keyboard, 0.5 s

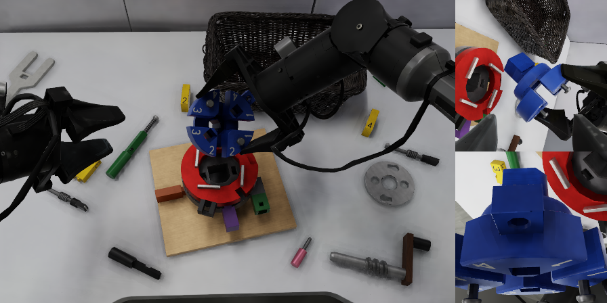R 4 492 331, -70 71 -4, 60 56 -56, 93. L -141 437 277, 69 48 54, 40 -88 28, 46. Camera 698, 1 87 50, 100 -1 0

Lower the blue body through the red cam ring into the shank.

R> a2 f13 s4 k15 e13 l5 x41
